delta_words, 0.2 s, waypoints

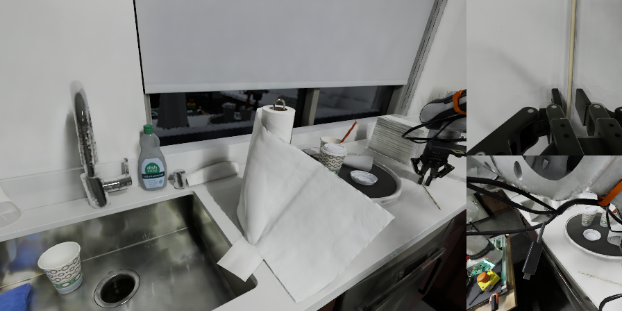R 784 425 785, -4 100 -7, -92 -1 38, 22. Camera 438, 2 40 92, 100 -4 0

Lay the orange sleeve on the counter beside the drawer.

R left 1 up 27 tipaway 0 close 1
